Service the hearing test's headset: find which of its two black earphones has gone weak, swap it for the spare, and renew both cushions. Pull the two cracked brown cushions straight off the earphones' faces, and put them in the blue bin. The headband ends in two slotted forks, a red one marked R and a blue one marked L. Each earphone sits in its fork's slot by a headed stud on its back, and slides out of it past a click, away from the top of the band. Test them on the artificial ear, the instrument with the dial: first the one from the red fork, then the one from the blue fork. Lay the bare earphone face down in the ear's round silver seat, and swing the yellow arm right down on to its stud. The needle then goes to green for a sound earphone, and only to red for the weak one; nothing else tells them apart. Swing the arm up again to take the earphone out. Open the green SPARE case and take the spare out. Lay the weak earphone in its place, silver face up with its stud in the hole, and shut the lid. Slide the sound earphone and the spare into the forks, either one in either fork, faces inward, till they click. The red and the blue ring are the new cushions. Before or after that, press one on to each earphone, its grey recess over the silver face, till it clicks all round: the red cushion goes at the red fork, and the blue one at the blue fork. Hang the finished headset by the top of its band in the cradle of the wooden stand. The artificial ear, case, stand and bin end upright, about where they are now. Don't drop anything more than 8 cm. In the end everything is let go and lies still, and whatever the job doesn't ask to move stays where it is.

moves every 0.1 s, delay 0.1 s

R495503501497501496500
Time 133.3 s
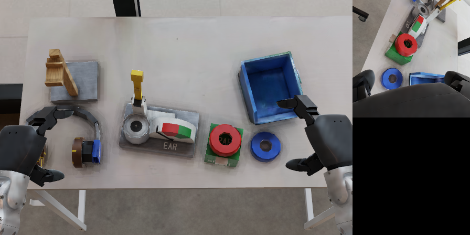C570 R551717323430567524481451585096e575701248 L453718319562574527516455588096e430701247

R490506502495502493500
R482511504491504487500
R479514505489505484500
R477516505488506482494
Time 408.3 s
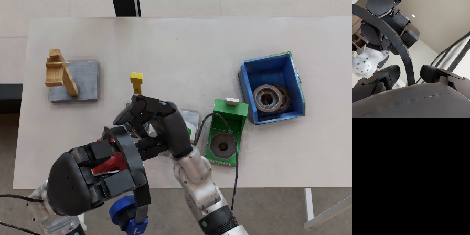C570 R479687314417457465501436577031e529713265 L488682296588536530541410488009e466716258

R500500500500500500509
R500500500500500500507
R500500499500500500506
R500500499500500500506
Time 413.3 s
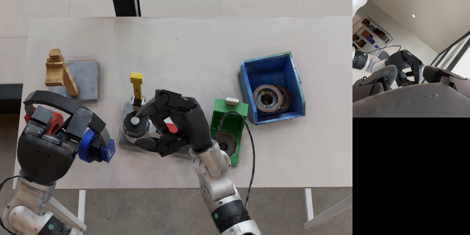C570 R488692318417457464500436577036e533713267 L464694325540529587547412507009e467713265

hold
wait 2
L491498500
L483496499499501499495
L476497502499498499495
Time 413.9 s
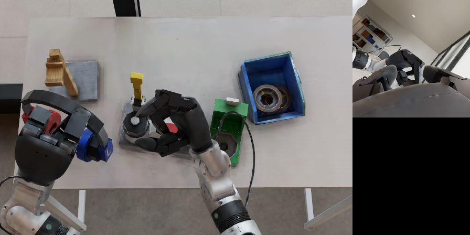C570 R488692318417457464500436577036e533713267 L461693325540528587549413506009e465713265

L476498505500496499495e478500496
L486503512502488500495e492505489
L498507518504483500495
L506510522505479501495
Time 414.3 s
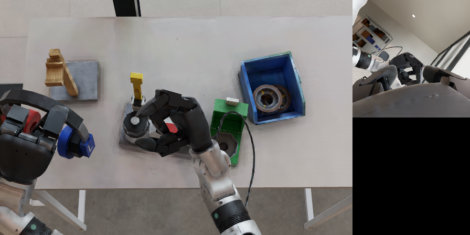C570 R488692318417457464500436577036e533713267 L456694329528526593546412511009e462713263

L504511523504476503495
L504511524504477504495
L505509525504480504495
L505508525502487503495
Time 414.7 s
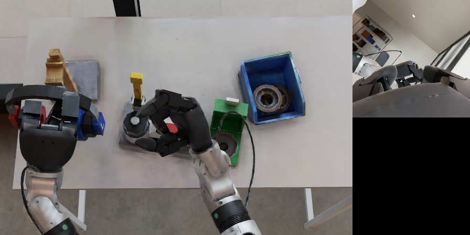C570 R488692318417457464500436577036e533713267 L457697336505522597545413517009e465715261

L502507522501492502495
L500504519500495501495
L500503514500496501495
L499503511
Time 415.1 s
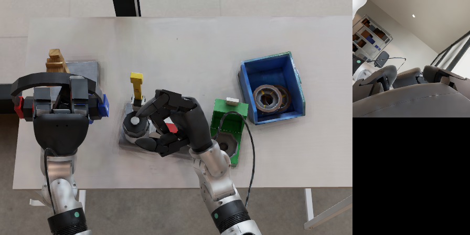C570 R488692318417457464500436577036e533713267 L458699343497521598545413520009e462713264

L499502510e489495506
L499500510e487495507
L499499509
L501500509
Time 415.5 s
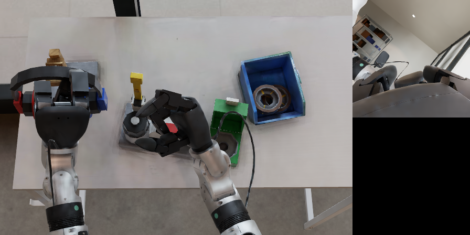C570 R488692318417457464500436577036e533713267 L458699345497522598545413521009e460712266

L499499509
L498499506
L497498503e494497502
L497497501e494498501
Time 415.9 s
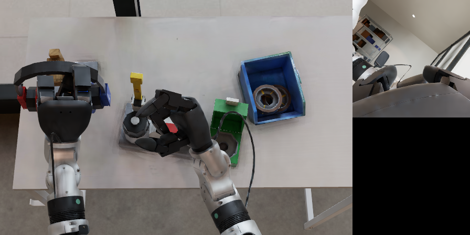C570 R488692318417457464500436577036e533713267 L458699347497522598545413520009e459710268

L498498501
hold
L497500501
L497499501
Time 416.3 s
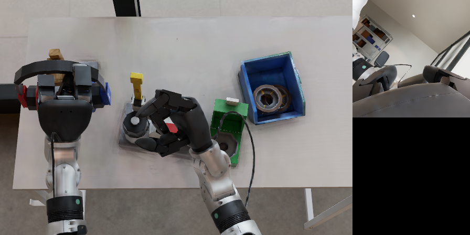C570 R488692318417457464500436577036e533713267 L458699347497521598545413520009e458710268

hold
hold
hold
hold
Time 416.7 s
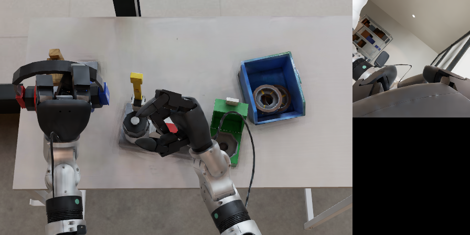C570 R488692318417457464500436577037e533713267 L458699348496521598545413521009e458710268

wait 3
L499505502499500502495
L499510503498500505495
L500514502499500504495
L501513501
L501509500e492498500
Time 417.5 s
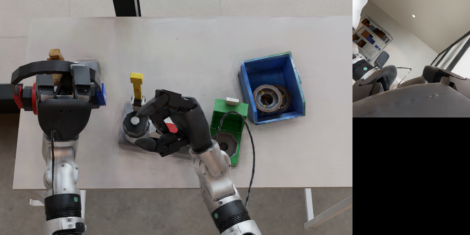C570 R488692318417457464500436577037e533713267 L457701348495520598549415520009e457709269

L501512500e491498500
L501515500497500498495
L500517499496499498495
L499519499495499499495
